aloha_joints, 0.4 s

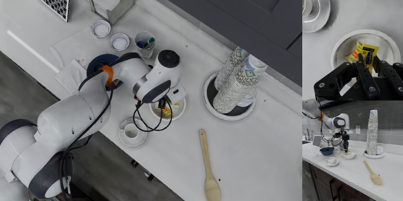R joints 9 30 -18 -95 8 121 52, 658 -82 75, -6 -3 -100, 88 47 -7, 23. Camera 344 -266 1192, 24 19 -95, 61 -79 0
[0.160, 0.532, -0.322, -1.660, 0.137, 2.120, 0.904, 0.27]

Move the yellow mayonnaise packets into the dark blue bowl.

[0.174, 0.489, -0.337, -1.645, 0.090, 2.044, 0.919, 0.00]
